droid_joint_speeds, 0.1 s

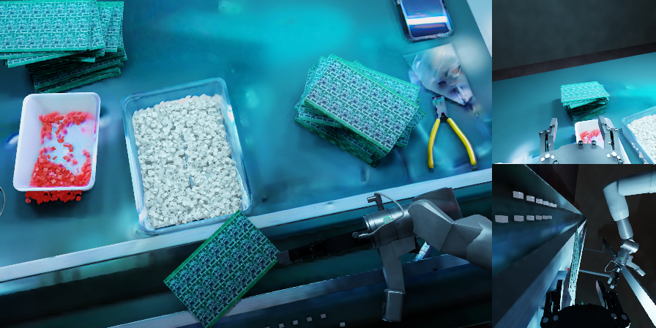R joints 24 54 -56 -81 -93 -50 -53, 315 -92 91, -5 98 -17, -12 16 98, 56. L joints -9 27 -15 -108 -17 44 -26, 572 346 286, 94 -24 -24, -25 -97 -3, 70. Camera 162 5 982, 34 -7 -94, -19 -98 0

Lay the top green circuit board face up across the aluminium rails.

[0.09, 0.45, 0.10, -0.18, 0.03, -0.18, -0.30, 0.19, 0.00, 0.00, 0.00, 0.00, 0.00, 0.00, 0.00, 0.00]
